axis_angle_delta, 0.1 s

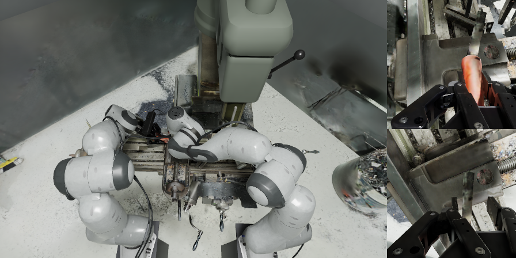R 452 120 207, 10 4 -99, -91 40 -7, 43. L 486 209 180, -5 -67 -74, -99 15 -7, 26. Camera -86 24 1263, 51 1 -86, 3 -100 1

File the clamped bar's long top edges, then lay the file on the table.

right position: -1.7 -2.6 1.5; rotation: 0.34 0.02 -0.94 1.6; gripper: 4.4
left position: 0.7 2.1 0.2; rotation: 0.19 0.01 -0.98 0.4; gripper: 0.0
